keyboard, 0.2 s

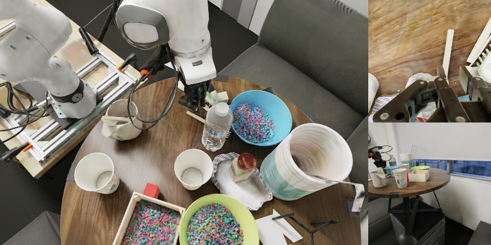R 48 583 345, 15 97 -17, 51 7 86, 25. Camera 651, 1 89 45, 100 -1 0

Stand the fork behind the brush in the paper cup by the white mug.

> d2 f4 i1 e2 l2
